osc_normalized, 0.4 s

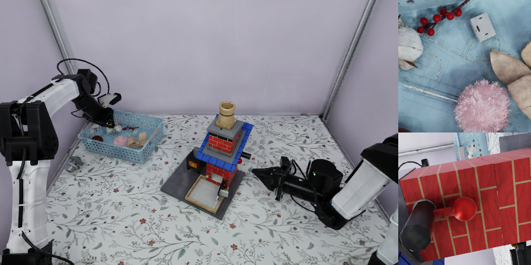R 293 -150 122, 54 83 -11, -17 -2 -99, 0. L 536 381 118, 35 -21 -91, -46 -89 2, 18. Camera -184 17 678, 77 1 -64, 1 -100 -1

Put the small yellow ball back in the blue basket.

[0.000, 0.000, 0.000, 0.000, 0.000, 0.000, 1.00, 0.143, 0.047, -0.203, 0.016, -0.034, 0.054, 0.74]
